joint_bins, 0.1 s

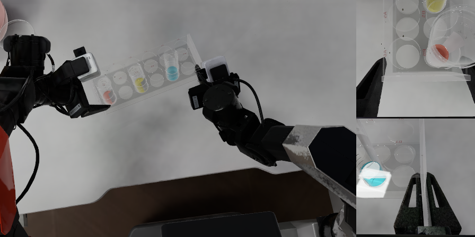R joints 45 110 -47 -38 -28 14, 382 -61 102, 88 22 -42, 24 -97 1, 5. L joints -9 112 -81 35 -41 58, 360 164 112, 16 -69 -71, -97 -24 1, 79. Camera 57 34 937, 25 -4 -97, -14 -99 0

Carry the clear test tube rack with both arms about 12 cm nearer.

135 123 136 126 121 131 0 126 119 141 122 129 126 164
